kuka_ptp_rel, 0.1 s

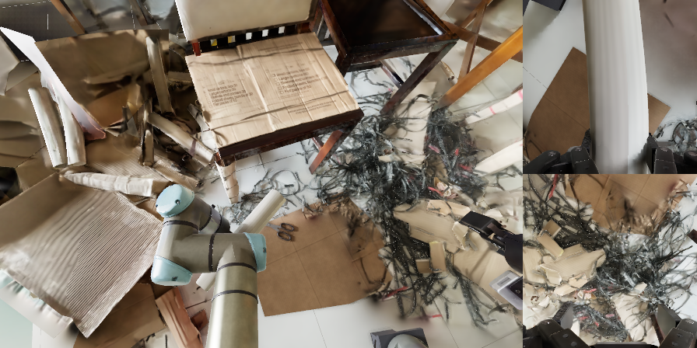R joints 76 -121 115 -108 -106 32, 371 -306 517, 31 -36 -88, 76 65 0, 88. L joints 83 -80 113 -109 -114 45, 433 247 248, -27 -37 -89, 67 59 -45, 52. Camera 395 207 980, 34 -9 -94, -12 -99 5

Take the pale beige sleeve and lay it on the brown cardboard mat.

L: PTP_REL {A1 -4.09, A2 0.91, A3 2.59, A4 -5.37, A5 -0.74, A6 -4.12}
L: GRIP(51.1)
